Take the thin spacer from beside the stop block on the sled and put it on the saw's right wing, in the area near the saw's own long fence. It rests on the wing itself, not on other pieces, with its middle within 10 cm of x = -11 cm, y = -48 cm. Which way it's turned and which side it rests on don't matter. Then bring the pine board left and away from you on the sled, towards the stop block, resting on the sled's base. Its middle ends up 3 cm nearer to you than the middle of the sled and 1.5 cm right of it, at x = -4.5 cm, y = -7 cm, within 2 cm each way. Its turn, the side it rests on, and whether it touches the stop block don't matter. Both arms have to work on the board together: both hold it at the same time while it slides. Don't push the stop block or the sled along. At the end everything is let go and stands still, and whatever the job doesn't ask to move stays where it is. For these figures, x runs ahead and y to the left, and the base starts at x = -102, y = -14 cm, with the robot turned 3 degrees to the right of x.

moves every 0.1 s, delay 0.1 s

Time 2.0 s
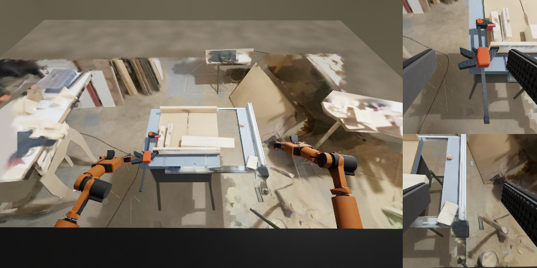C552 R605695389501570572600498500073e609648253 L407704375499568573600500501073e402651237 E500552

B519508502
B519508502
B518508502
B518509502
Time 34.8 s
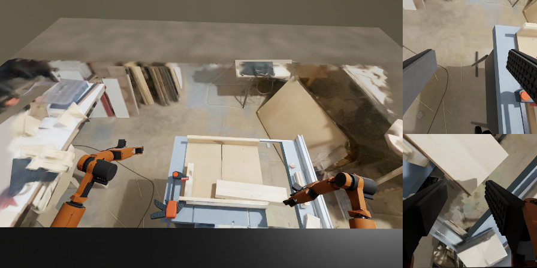C552 R604725324488598515580500560042e610649234 L434696372516578561599484494073e406650248 E500552

L615539488485510487500e533493533
L617534479484510489500e535490533
L613528472484510491500e537487534
L604521467485510493500e536484533
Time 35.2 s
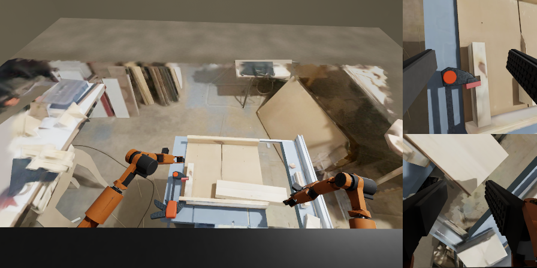C552 R604725324488598515580500560042e610649234 L484712363537585537593465486073e420645262 E500552

L591515464486509496500e534482531
L575512464487508499500e532481528
L558508468490507500500e528482523
L542505473492505501500e522484518
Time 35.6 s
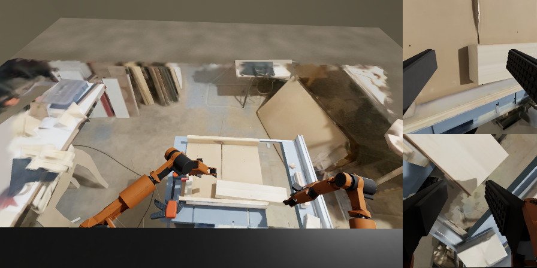C552 R604725324488598515580500560042e610649234 L517718347543589514590459482073e433639273 E500552

L529504480494504501500e517487514
L516502490497502501500e510492508
L506500497e504497503
hold
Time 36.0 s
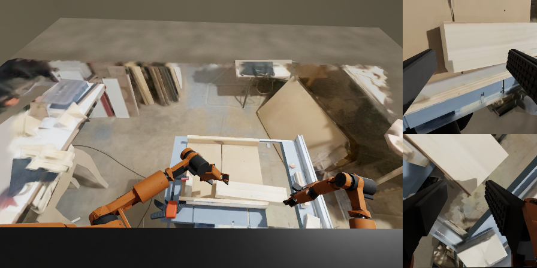C552 R604725324488598515580500560042e610649234 L525720342542590508590460482073e439635277 E500552

hold
hold
hold
R501506501500499500522 L500506501500500500482
R501511501500499500522 L501512502500500500482
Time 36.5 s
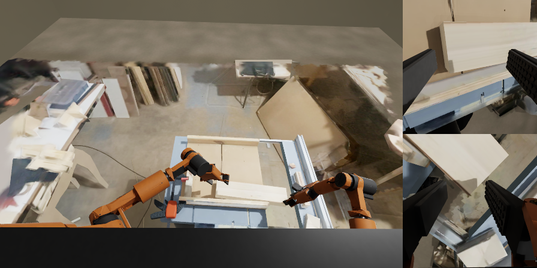C552 R604726324488598516580500560049e610649234 L525721342542590508590460482068e438634279 E500552

R501511500500500500515 L501513502500501500487e493495514
R501509500 L501510502e490494516
R501508501 L500509503
R500508501 L500509501
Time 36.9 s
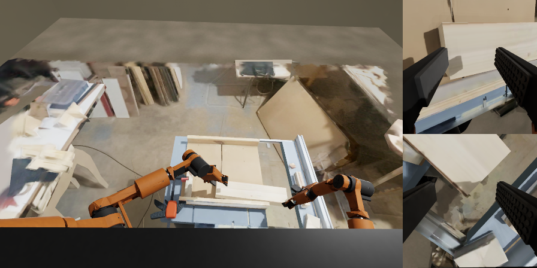C552 R605730324488598515580500560064e610649234 L526725343542590507590460481052e437632283 E500552

R500508500 L500508501
R500507500 L501507501e496495510
R500506500 L501507501e495495511
R500505500 L500506502
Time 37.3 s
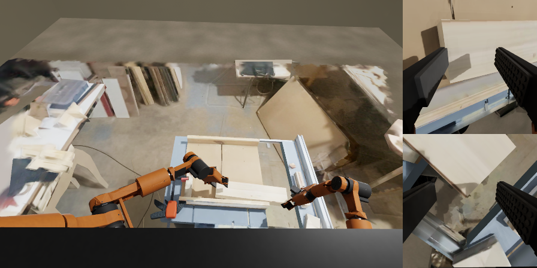C552 R604733324488598516580500560064e610649234 L526728343543590507589459481052e437630285 E500552

R500504500 L500505501
R500504500 L500504500
R500504500 L500504500
R500504500 L500505500
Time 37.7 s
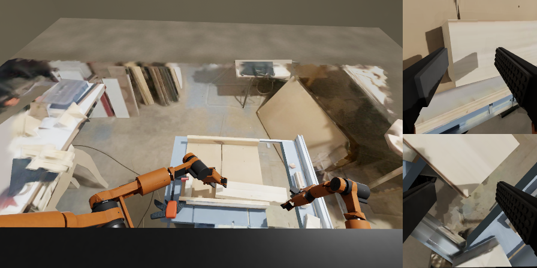C552 R605734324488598515580500560064e610649234 L526731343542590507590460481052e438630286 E500552

R500504501 L501505500
R500505500 L501505500
R500505500 L500505500
R500504500 L500505500
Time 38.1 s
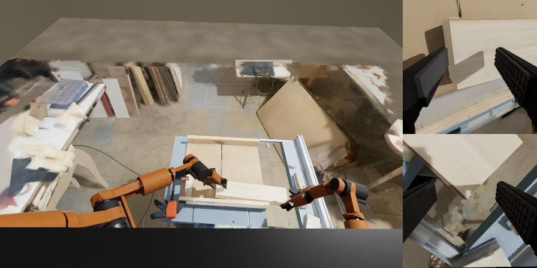C552 R604736324488598516580500560064e609649235 L526733343542590507590460481052e439629286 E500552

R500504500 L500504500
R500504500 L500504500e499498504
R500504500 L500505500
R500504500 L500504500
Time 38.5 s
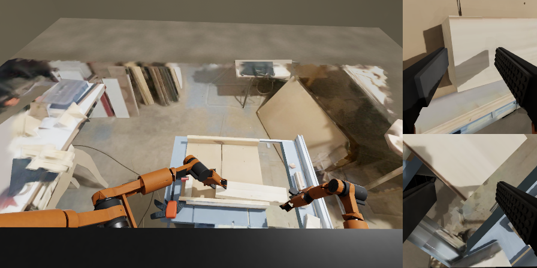C552 R605738324488598515580500560064e609649235 L526734343543590507589459481052e439628287 E500552

R500502500
hold
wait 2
R499500501500500500495 L500499500500500500495
R499499501500500500495 L501497500500500500495
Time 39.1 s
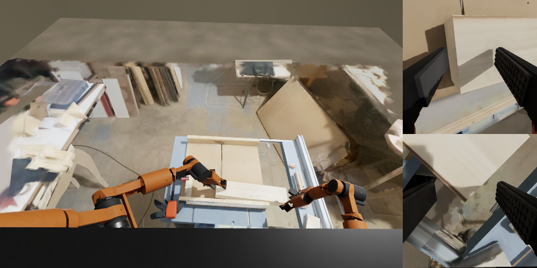C552 R604738324488598516580500560063e609649235 L526735343542590507590460481052e440628287 E500552

R498499500500500500493 L502497500500500500493
R497499500500500500493 L503498500500500500493
R496499500500500500493 L504498500500500500493
R496498501500500500493 L504498500500500500493
